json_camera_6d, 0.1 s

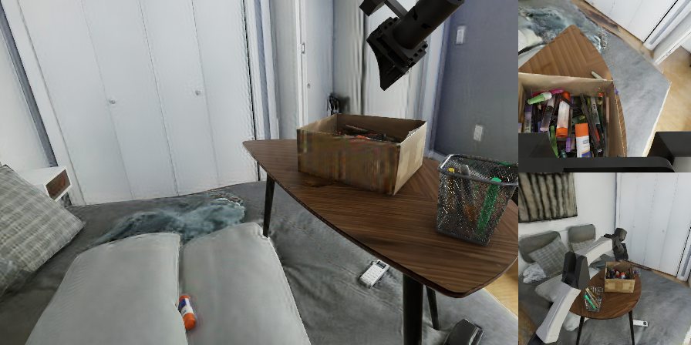R 280 -195 681, -31 34 89, 66 -60 46, 31. Camera 304, -6 -92 -39
{"arm": {"position": [0.280, -0.195, 0.681], "rotation": [-0.687, -0.725, 0.043, 0.658, -0.596, 0.459], "gripper": 0.031}}

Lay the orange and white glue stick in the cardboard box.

{"arm": {"position": [0.280, -0.184, 0.686], "rotation": [-0.693, -0.719, 0.061, 0.655, -0.592, 0.469], "gripper": 0.033}}
